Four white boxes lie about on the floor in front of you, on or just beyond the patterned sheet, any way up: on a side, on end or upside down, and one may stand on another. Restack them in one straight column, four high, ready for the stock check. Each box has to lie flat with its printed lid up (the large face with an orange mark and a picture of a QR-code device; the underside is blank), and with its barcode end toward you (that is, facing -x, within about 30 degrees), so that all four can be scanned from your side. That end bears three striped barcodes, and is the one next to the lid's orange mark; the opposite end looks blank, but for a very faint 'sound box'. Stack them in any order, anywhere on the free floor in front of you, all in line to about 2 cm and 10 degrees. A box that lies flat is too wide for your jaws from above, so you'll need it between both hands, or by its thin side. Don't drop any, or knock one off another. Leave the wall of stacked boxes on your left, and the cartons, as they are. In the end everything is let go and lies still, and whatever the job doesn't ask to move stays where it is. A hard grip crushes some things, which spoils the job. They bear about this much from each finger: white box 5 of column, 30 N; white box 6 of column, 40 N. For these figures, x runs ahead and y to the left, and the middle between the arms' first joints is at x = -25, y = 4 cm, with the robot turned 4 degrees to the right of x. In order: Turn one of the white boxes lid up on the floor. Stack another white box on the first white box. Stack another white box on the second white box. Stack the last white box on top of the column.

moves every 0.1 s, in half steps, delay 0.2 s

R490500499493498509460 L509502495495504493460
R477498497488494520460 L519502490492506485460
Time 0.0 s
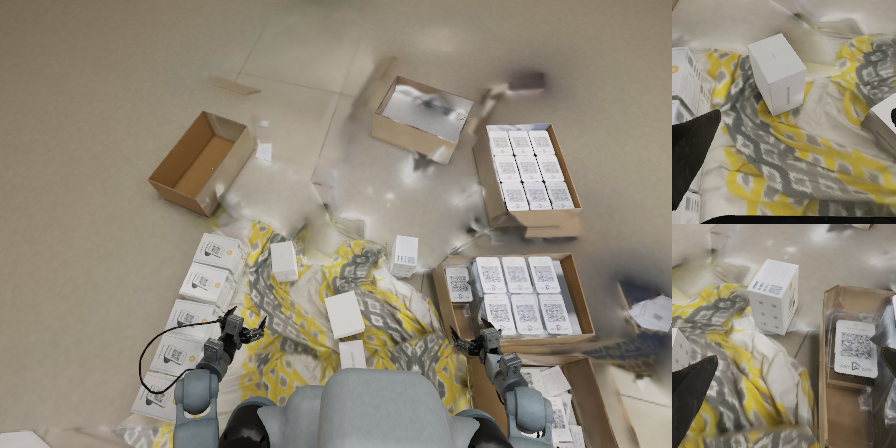C564 R598781301483555582597496523101e594729152 L428781308525559577596498471102e425734162

R451522512476490535460 L542540495482512472460
R429554525464486549460e644498585 L566578500475518461460e408504556
R410574539462484549460e692462621 L577606507471520459460e396510575
R410600535457486540460 L577622505470518465460
R409602531458488533466 L581624506470516467465
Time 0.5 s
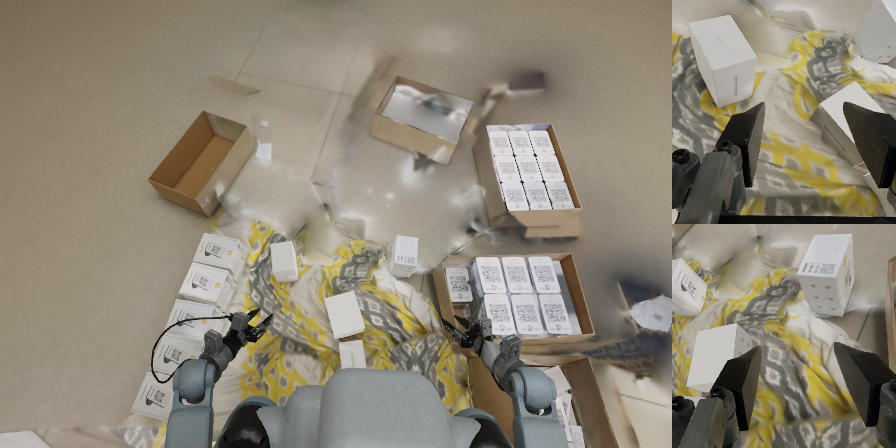C564 R582789305456562565590535527034e612731167 L442793308549560563587468462035e414736172

R415592533463488529479e590506654 L586622510472516467478e442540604
R427584531469490524494e562510643 L582622512470516469492e444538618
R435578532472492520500 L576628509469518474500
R439572532474492517500 L578624509467518474500
R439568532474492515500e514516633 L576622513465518474500
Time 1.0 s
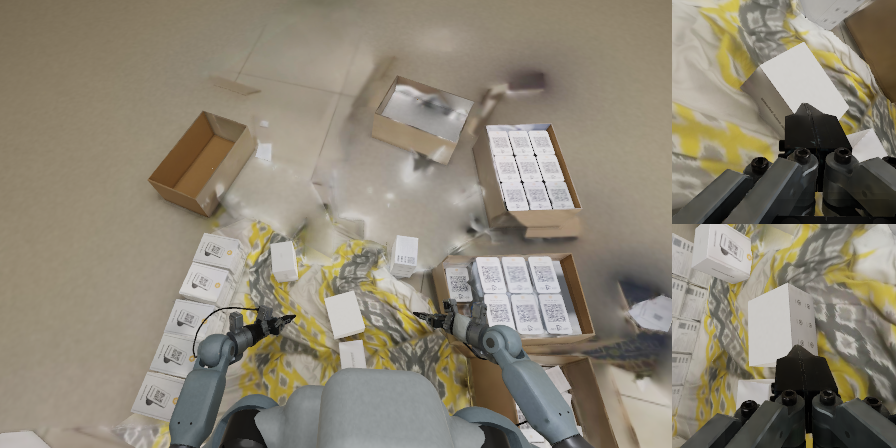C564 R560811312434564540574565519000e637730202 L464823310574556538567436463000e401746197

R434580534475492513500e501522635 L562604514473514481500e509546622
R428590539477492511500 L548588512482508488500e512530599
R416598541485496506500 L527560503489506495500
R417600545494498501500 L518536502
R428590533e444554567 L508516501
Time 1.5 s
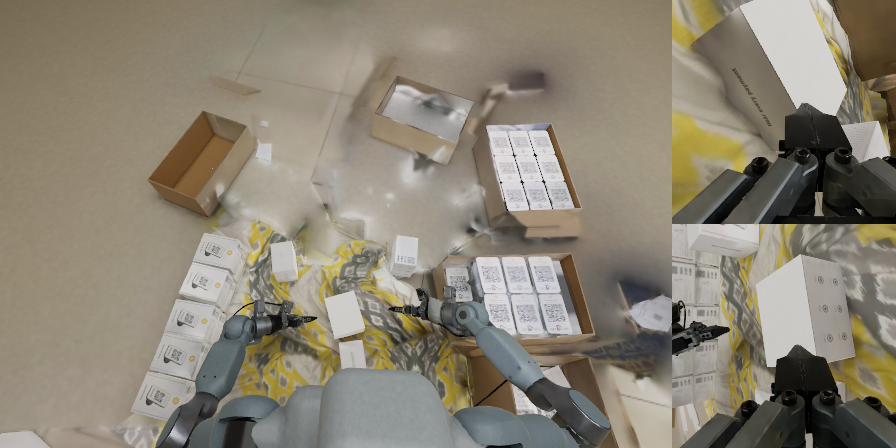C564 R540831320425561524565576509000e634740230 L479846312585549519553420471000e402757221

R443576529e456532564 L504506500e485490512
R472554518 Le477484513
R483532508 L498504496
R499514504 L501502496
R498504502e504492514
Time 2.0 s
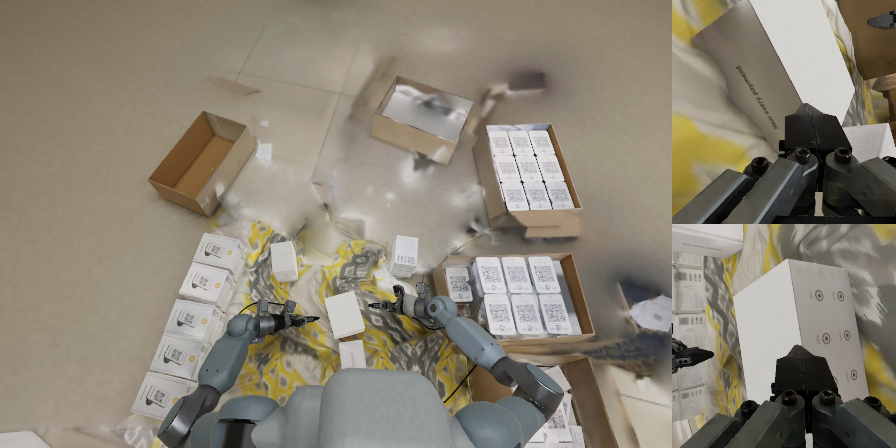C564 R527847326425562523564576508000e623750243 L480848312585549519553420471000e402757225

Re506490513
hold
hold
hold
hold
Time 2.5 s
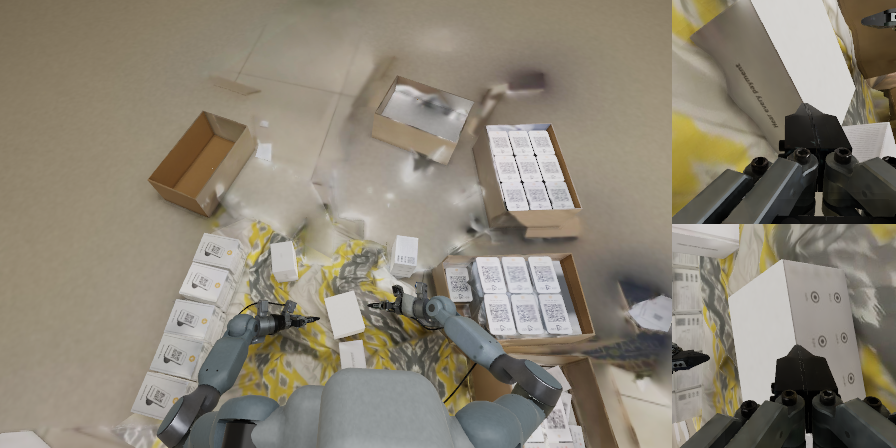C564 R527848326425562523565576508000e622751245 L480848312585549519553420471000e403758226

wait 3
R494530499 L508530503
R487560496 L517560504
R480578488 L527576503
R480578488e459524529 L523576505
R476560489e467516528 L525556509
R472542489 L529540508
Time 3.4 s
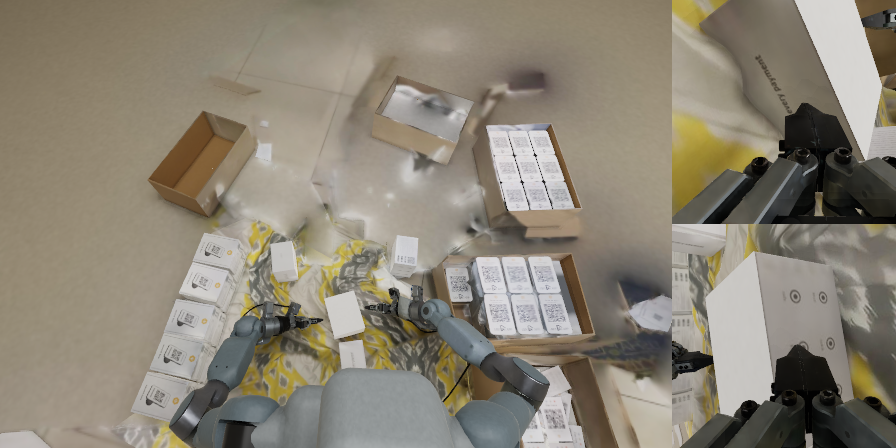C564 R523860325424561524564576508000e617754248 L484860313585549519553420470000e408762230

R467518492 L533518510
R467506490 L533506508
R474500489 L523500507e501500510
R470494488 L525496505e499498510
R470486488e504492514 L522486501
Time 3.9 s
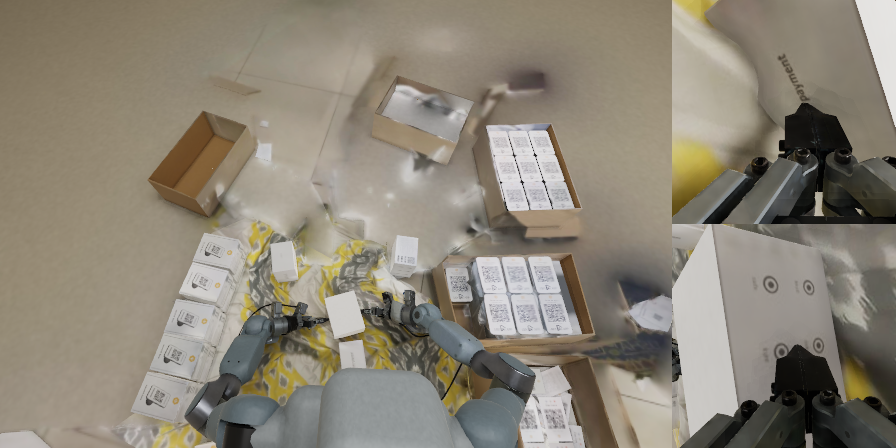C564 R520866324426563524566575508000e613757250 L489866315584550519554421472000e414765234

R470478486499496506500e508488515 L522480501
R468460486500494504500 L520460502
R468446488502494504500 L521444503503502496500
R465430490524476501500 L517430506524510501500
R465422492544458497500 L519422504543520505500
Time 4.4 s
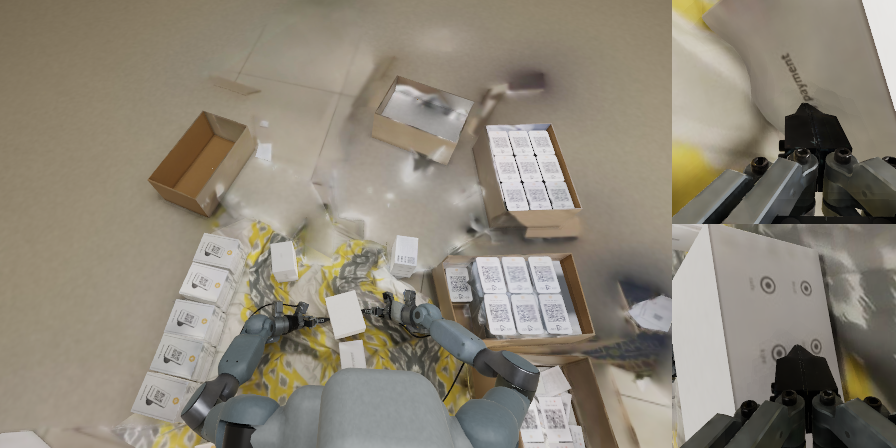C564 R520862324427564525567574508000e617753252 L489862315583552519555422471000e410763233

R463424493559446491500 L517426504556528509500e454466488
R461432493569440489500 L515434504562532512500e459468493
R461442491569436489500 L516448498564534514500
R464452488569436487500 L518454496562532512500
R464460488571436487500 L518462498562532514500
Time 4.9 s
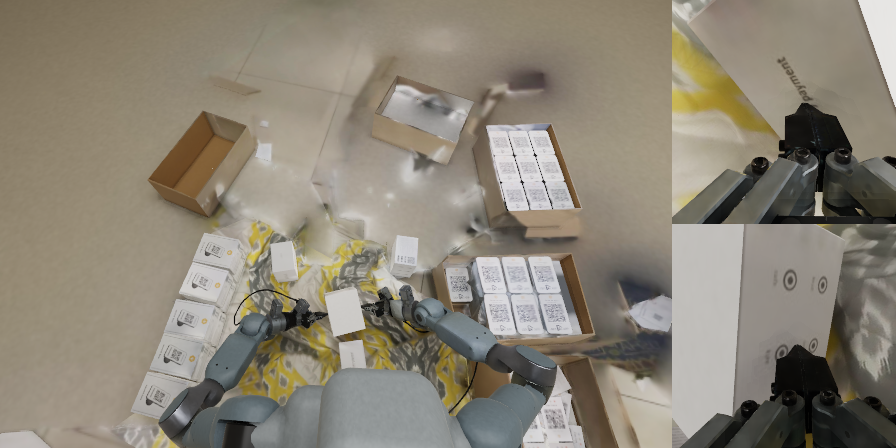C564 R519848327425561524557542571000e623745255 L487849319581552525552455427000e400756230

R464466486569434489500 L516468498562532516500
R464476486569434487500e496496515 L516474498562532514500
R464482488569436487500e493502511 L518478498560530515500
R460482489569438491500 L514486500561530519500
R461482493569436491500 L514486500561530521500
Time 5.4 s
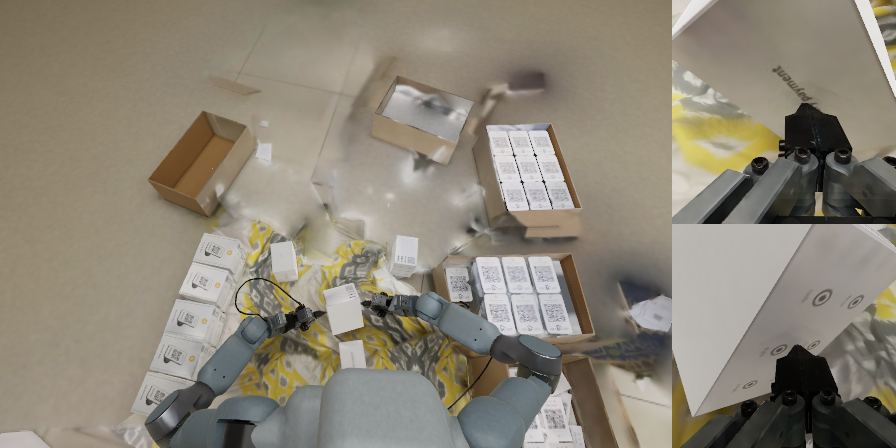C564 R517843328423560520507477597000e625739261 L486843321580551532531512406000e395751228

R463486491569436489500 L516484500561530519500e504504485
R463486493571436489500 L516484498559530519500e506506483
R463488491569436489500e489504511 L515484504559528521500
R465490490569438489500e489506509 L517482506561528521500
R463486493570438493500 L517484504559530521500
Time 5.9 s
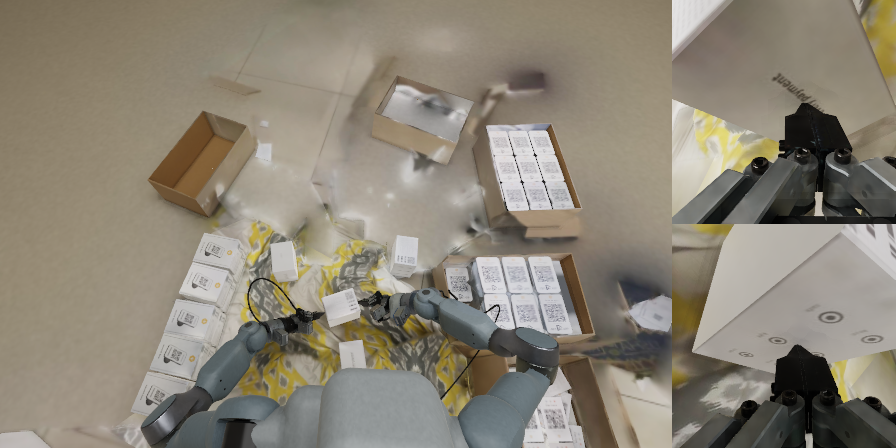C564 R514842329422561515453428551000e624737265 L485842321577551539496564423000e394750226

R460486489569436491500 L514488500557530523500
R460490489569436491500 L513490504560528525500
R460492489569436491500 L512494502560526525500
R462502487567436492500 L514502500558526525500
R458506487568436494500e477506523 L512510501556526527500
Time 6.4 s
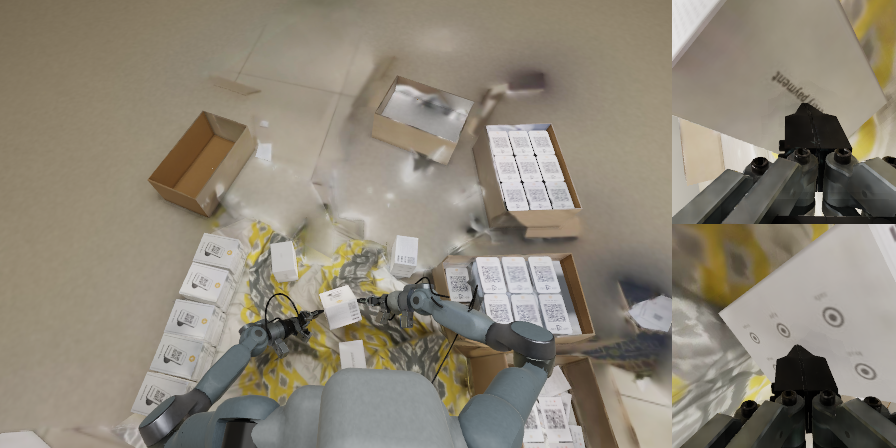C564 R513843330424564513436430468000e621736270 L485840322575548546461588472000e393749226

R462516485569436491500e472512522 L511516507556526529500
R464522484569438491500 L511518511558526529500
R466532482567436492500 L511528509556526529500
R466536484565436492500 L513534506556526529500
R470530484542456497500 L517526506538518517500
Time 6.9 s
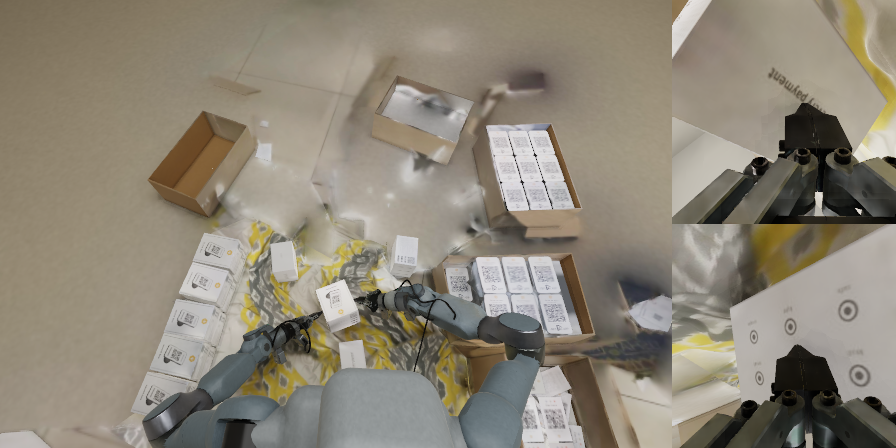C564 R511850330425565514467481408000e616736275 L484847321572546552435571528000e394750227

R472520483520476502500 L521518503519510508500
R472506483508488503500 L521502505508504501500
R471498479500494504500 L519492506
R469492480499496504500 L517488506
R469492480499496504500 L517488508
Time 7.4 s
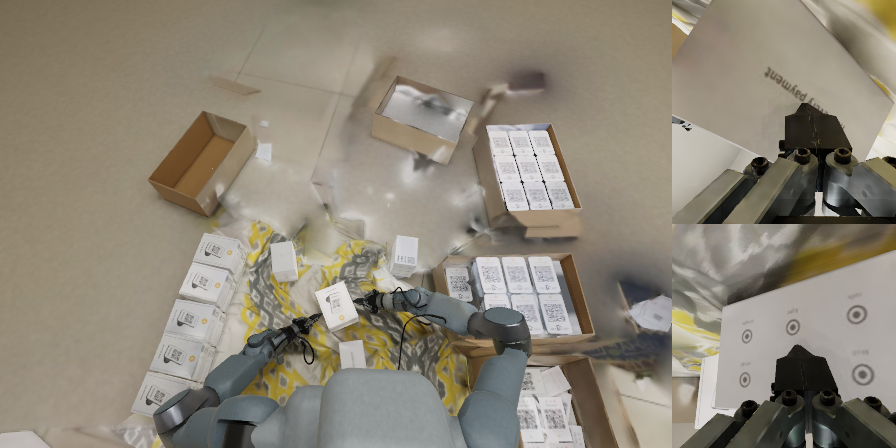C564 R511856330426566513485503401000e611738279 L484853320572545554431557545000e397753229

R469490480499494504500 L517488508
R471490479499494506500 L519488506
R471490479499494506500 L519488506
R471490479499494506500 L519488506
R471492479499496504500 L519488506
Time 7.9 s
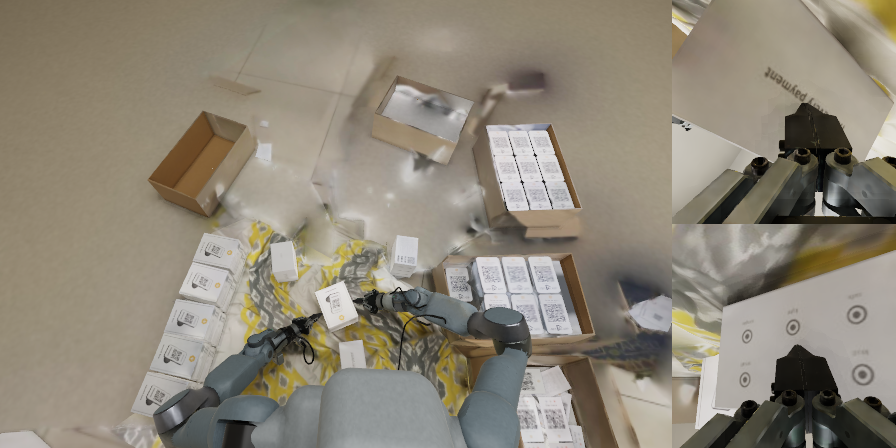C564 R511856330426566514485503401000e611738279 L484853320572545554431557544000e397753230

R471492479499496504500 L519486506
R471492479499494504500 L519486506
R471490479499494506500 L519488506
R471490479499494506500 L519486506
R471492479499494504500 L519486506
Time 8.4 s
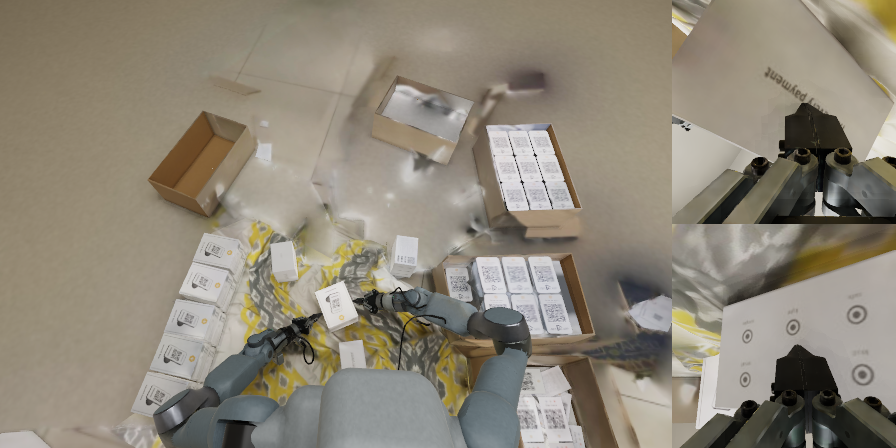C564 R510856330426566514485504401000e611738279 L484853320571545554431557544000e397753230

R471492479499494504500 L519486506
R471492479499494504500 L519486506
R471490479499496504500 L519486506
R471490479499496504500 L519486506
R471490479499494506500 L519486506
R471490479499494506500 L519486506
R471490479499494506500 L519486506
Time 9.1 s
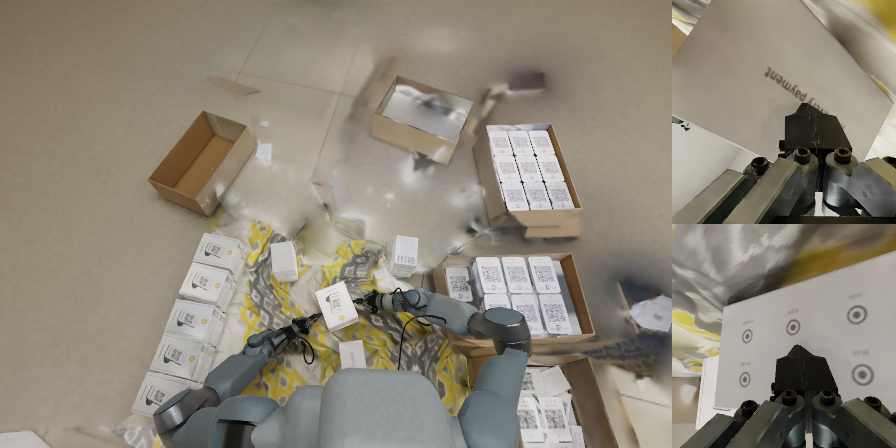C564 R511857330426566514485504401000e611738279 L484853320571545554431557544000e397753230

R471492481499494504500 L519488506
R471492481499494504500 L519488506
R469504480504494503500 L517500508508508499500
R469516478510494503500 L515512510512516502500
R469520474504496503500 L513516510508510501500
R471520473499496504500 L515514510
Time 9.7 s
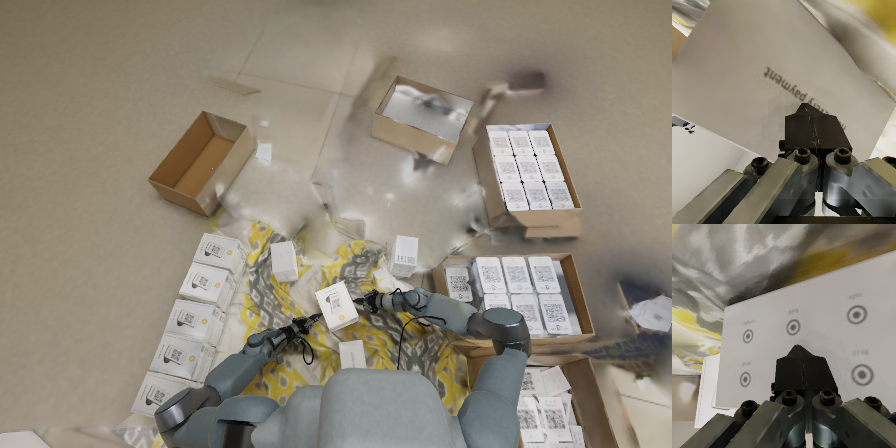C564 R510859331427566517485509401000e610739279 L484855320574544551432554550000e398754231

R471508481499496506500 L521508503
R472502483499494506500 L523500503
R493494491499494506500 L498494496
R514488498499496504500 L474492489
R531468508 L458474485
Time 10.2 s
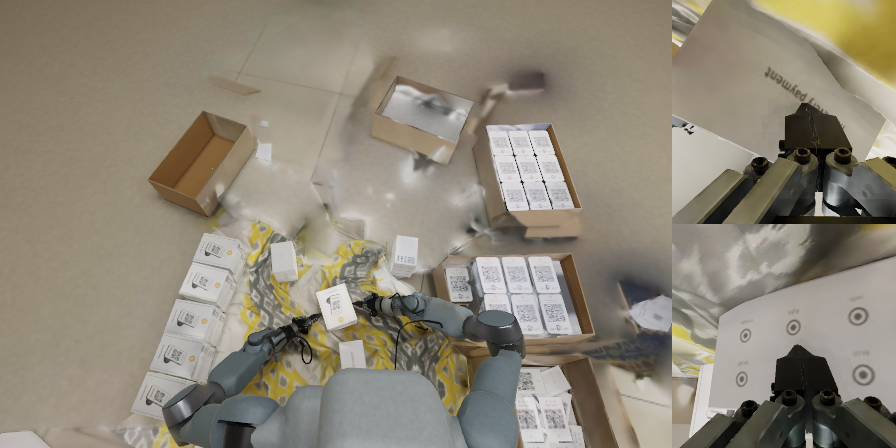C564 R511862329426565516487508401000e610740278 L484859321574544551433554551000e399755232

R547450518 L444460487
R547446520496516497540 L456442485500498502540
R542454515491530493540 L468436482500498504540
R540464513489546489540 L461414477496492515540
R545472521486560488540 L447398476493488523540
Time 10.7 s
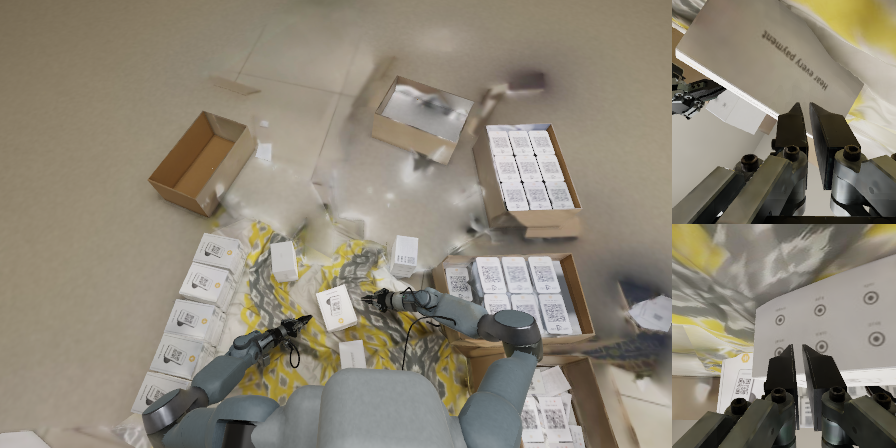C564 R523854333430569521475505403026e618735274 L472848316573544552432553551026e389742229

R549476522489566491540e541502444 L449378476491488525540
R554482526491566495540e527516444 L451378476489484528540
R562492529496568499535 L449376476490484530536
R565494538500568498522 L451378476490484531523
R565504536502570500510 L447382482490486530512
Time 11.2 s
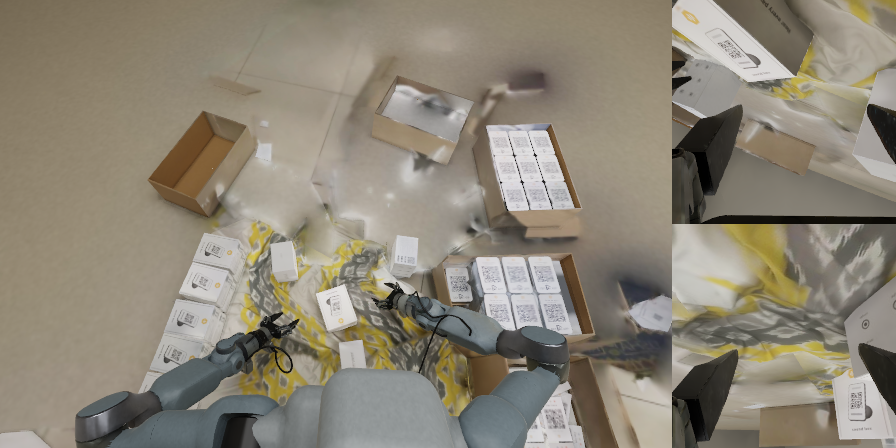C564 R541850344460577550424503435090e627734264 L453823312549567557413536533090e374705232

R563506539506570503500 L450384484489488528500
R555512536511568507500 L454406488494494517500e549328583
R557516537515568506500 L467424490e554364558
R549526534515556506500 L473460491
R540534533513546504500e442562489 L482476498
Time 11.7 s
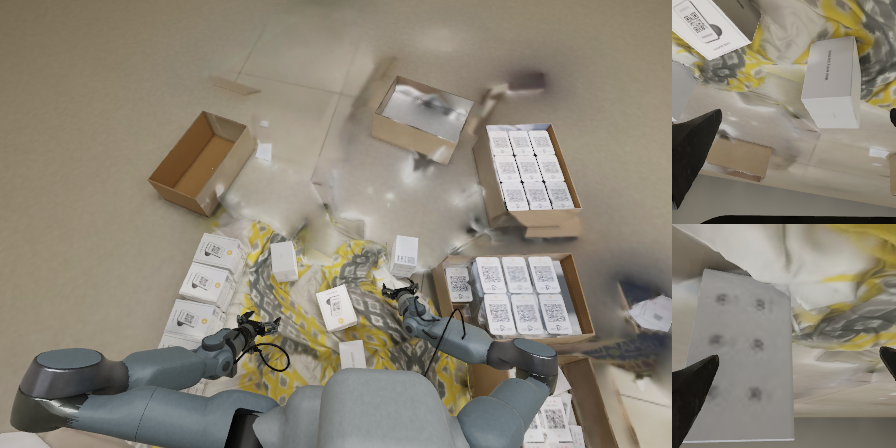C564 R559852356498572570400503494100e622744259 L440798310530578555405521523101e377663249

R531530524506526501500e461542491 L494488501
R514524514502510502500 L498494502
R509510507
L500498504
R494500501 L500498504
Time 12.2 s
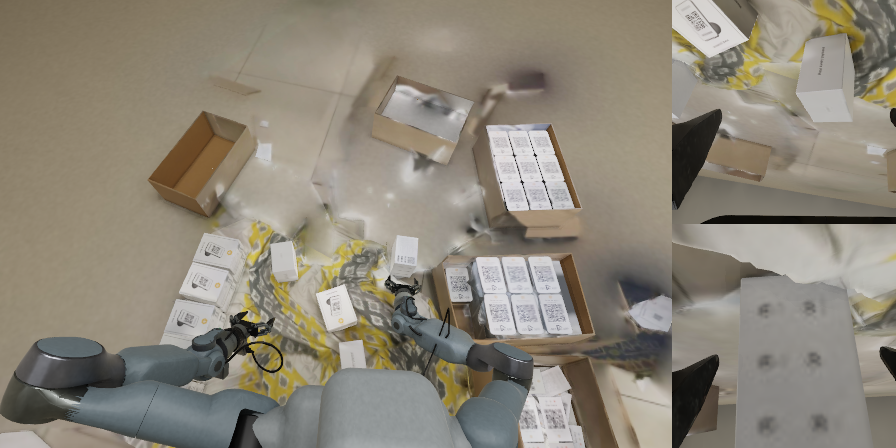C564 R566858361511568573401501514100e613753257 L437795309530578555405520523101e381654252

R494498501 L500498504
R494498501 L500498504
R494498501 L500498504
R494498501 L500498504
R494498501
R496500500
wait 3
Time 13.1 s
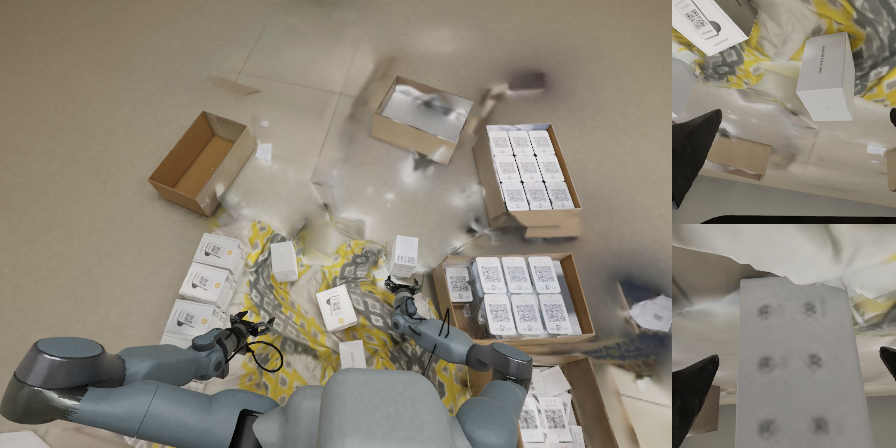C564 R566858361511568573401501514100e613753258 L437795309530578555405520523101e381654252

R501500512
R507502523500498500500
R510502529
R512500529
R505500526
R505498526
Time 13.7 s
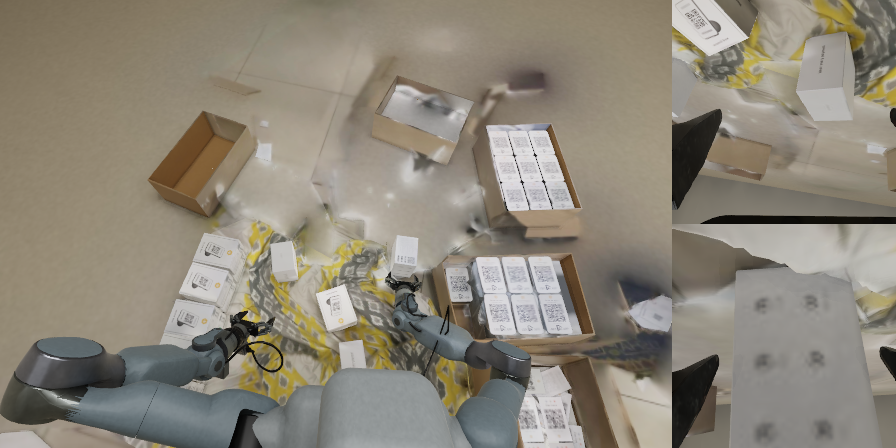C564 R566858366510568573401501513100e612753259 L437795309530578555405520523101e381654252

R507500523
R507500521
R503500512500500500492
R503500506500500500492
R502500502500500500484
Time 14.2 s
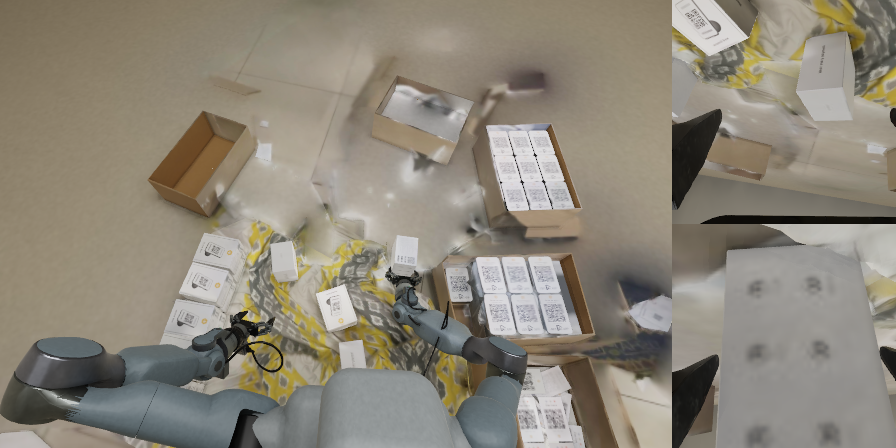C564 R567858371510567573401501513099e610753261 L437795309530578555405520523101e381654252

R502500500500500500484
R500500500500500500484
R500500500500500500484
R500500500500500500492
R500500500500500500492
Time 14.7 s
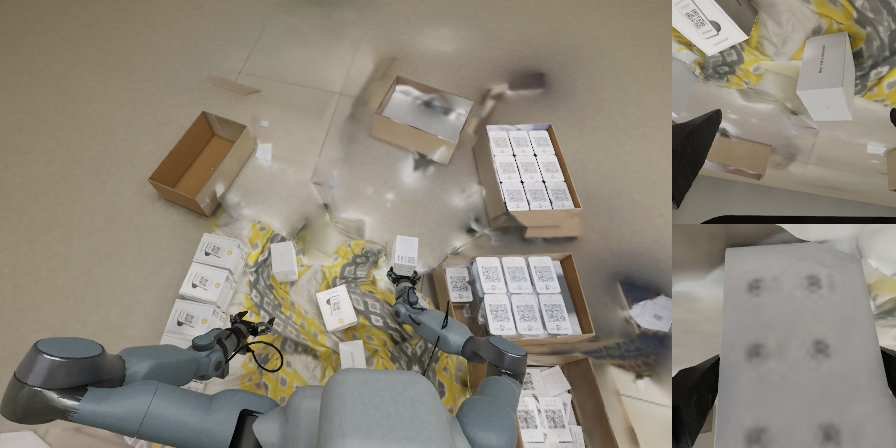C564 R567858371510567573401501513090e610753261 L437795309530578555405520523101e381654252

R500500500500500500492
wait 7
R500486500
R500474500
R490440485501504508490
R480416470504508518490
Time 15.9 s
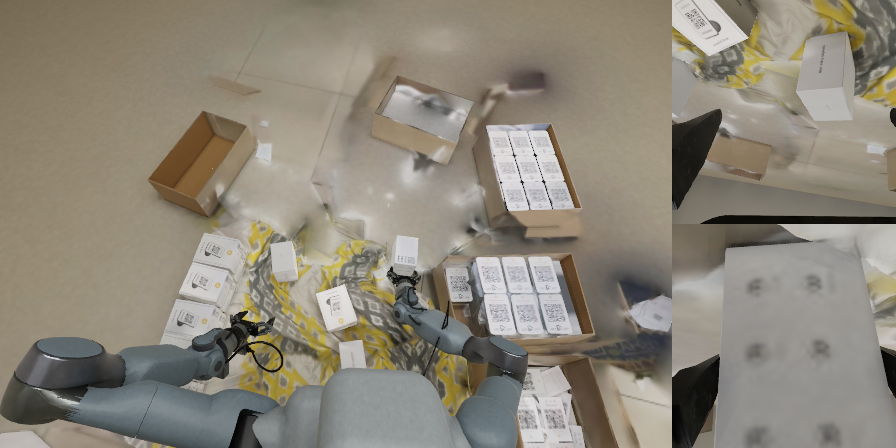C564 R567856370510568573401501513090e613752259 L437795309530578555405520523101e381654252

R460414453507514543490
R448428438508522564490
R451442433505526570490
R450446440503526570490
R452448441500526568490e523506408
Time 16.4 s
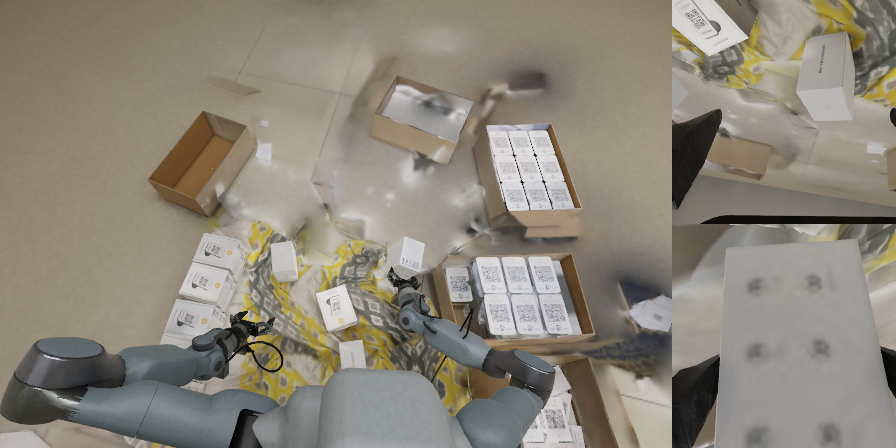C564 R559838359495566575412461529090e623748247 L437795309530578555405520523101e381654252

R454450439498524569490e516508403
R456450437494524569490
R462450438492524569490
R456448441488524568490
R458452439486522568490e497498412
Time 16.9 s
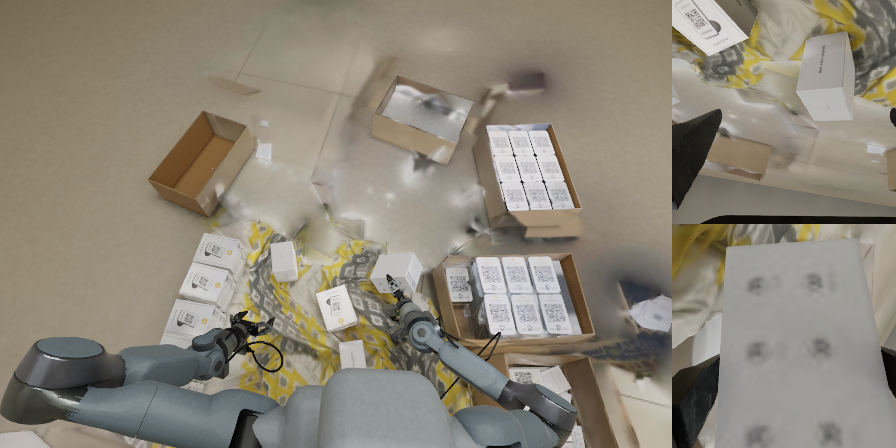C564 R547825344473558577461420546090e628748226 L437795309530578555405520523101e381654252

R455450443484520568490e493500414
R461458444480522567490
R462458450478520565490
R460460453476518565490
R465464462474516566490
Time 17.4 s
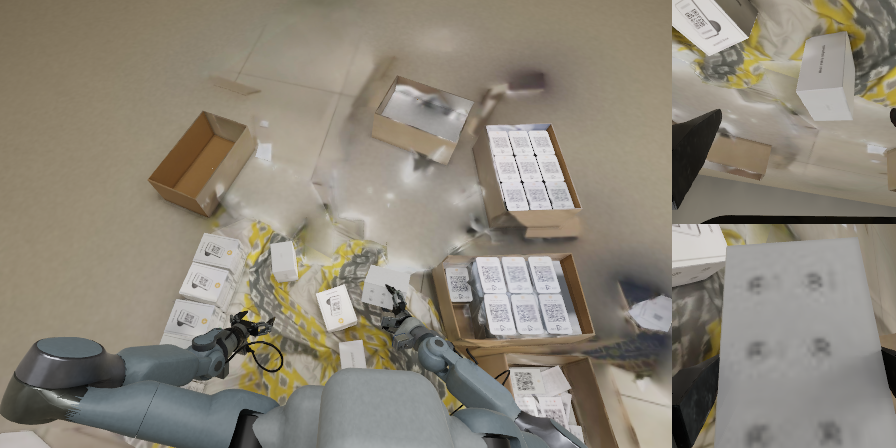C564 R537815329454549574522426563090e628747209 L437795309530578555405520523101e381654252

R466468466472516566490
R471476475467514562490
R469482478463512561490
R475488491463512559490e467524474
R473494495461510559490e459532477
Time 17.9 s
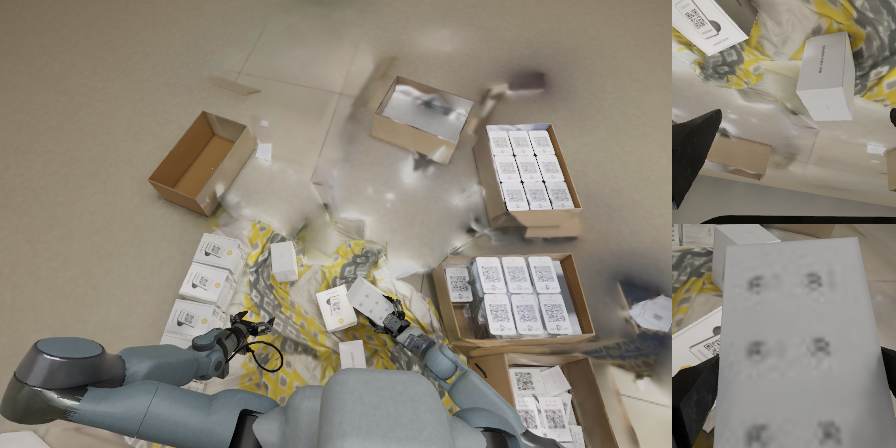C564 R527809321438538568564473573090e624748199 L437795309530578555405520523101e381654252

R476500503459510558490
R479504509457508556490
R480512515454506554490
R480516521454506552490
R481522527450504551490
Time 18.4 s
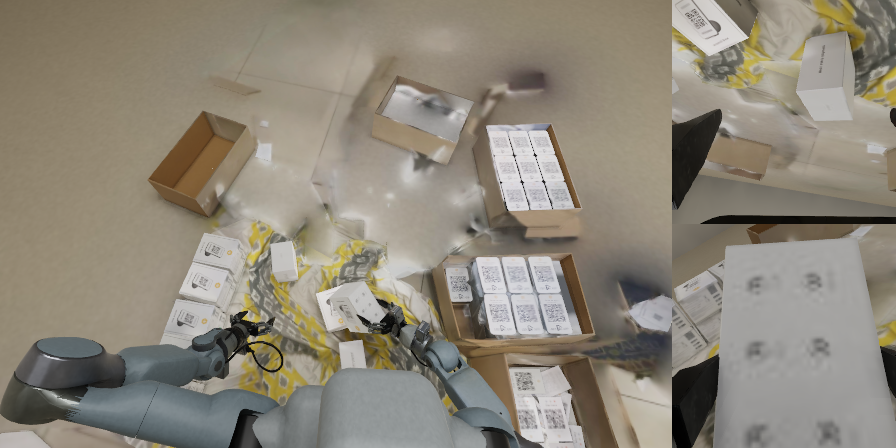C564 R519809319425527560565539565090e615755199 L437795309530578555405520523101e381654252

R479526529448500551490
R480532535447498547490
R478538533445498545490
R472548538445496543490
R467558540445494541490
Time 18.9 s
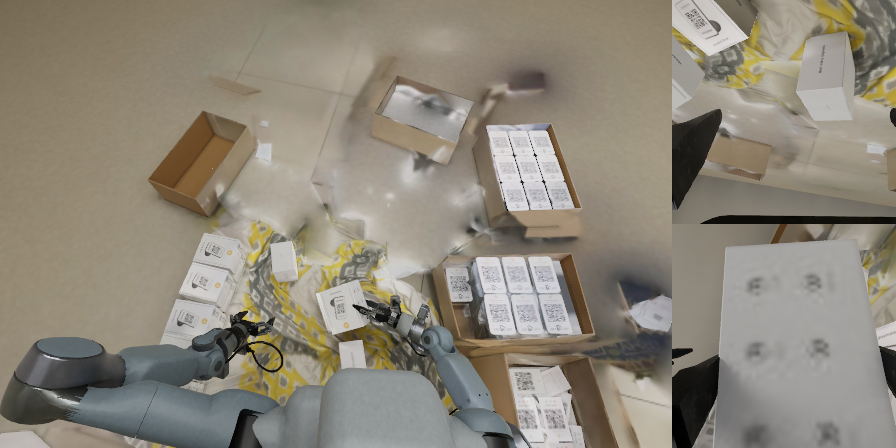C564 R511816324414517549535588532090e605765211 L437795309530578555405520523101e381654252

R472566538461496527490e472518598
R480568531480498515490e485506589
R489556511490498503490
R495536507
R500512504e508496519
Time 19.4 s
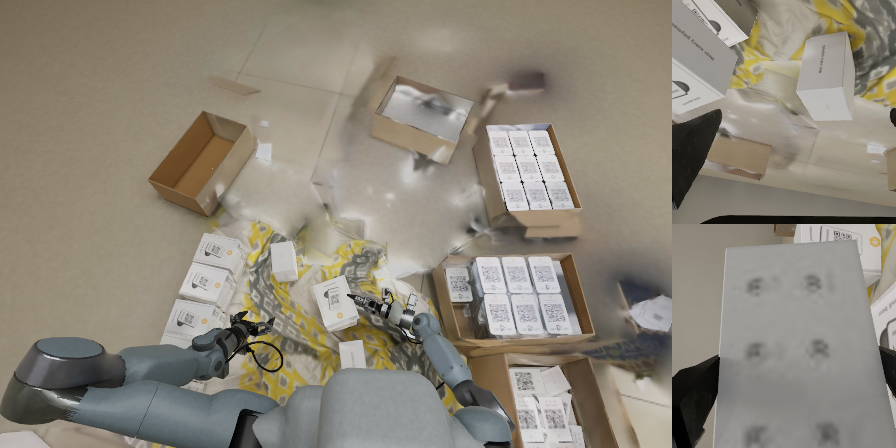C564 R504830330409511541514599505090e597770228 L437795309530578555405520523101e381654252

R500502504e512494515
hold
hold
R502498502
R502498504
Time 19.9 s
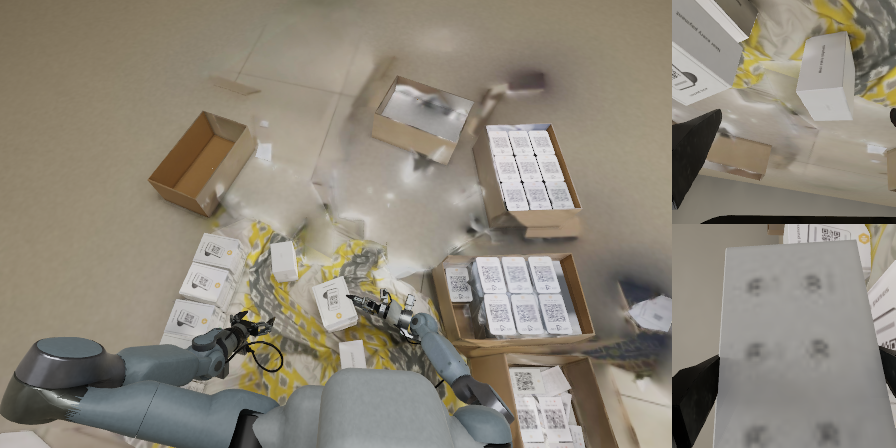C564 R504832330409511541514599505090e597770232 L437795309530578555405520523101e380656251

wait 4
R492512499 L499500508506494503500
R483526496 L500500514511490505500
R483532494 L514532531519484504500
R494530497e498496531 L519562552527478505500
R500520502e510492529 L519580558525478503500
R501514496 L514582563521480505500
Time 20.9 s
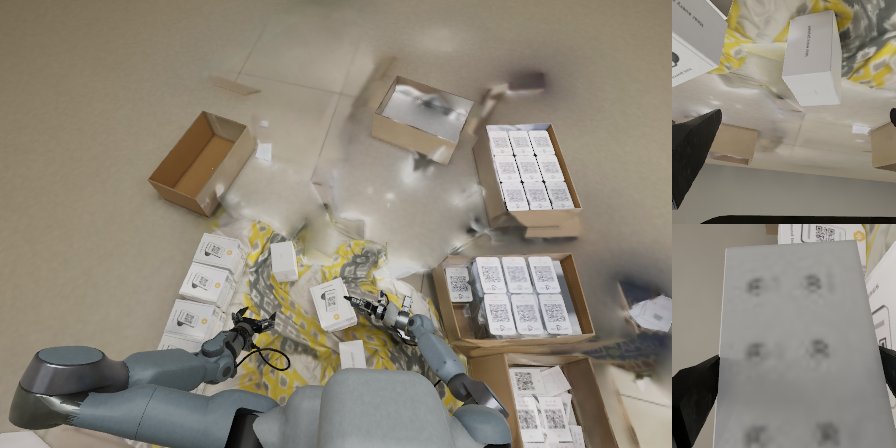C564 R502837331410510542513599505090e595771234 L439801317520570569402513515101e377676244

R500500496500498500514 L509594573523478505500
R498494498500498500512 L512602579525476505500
R498492500500500500510 L510616581525476507500
Re514492512 L512620581525478507500
R498504496505500489500e527488505 L508622580525478507500
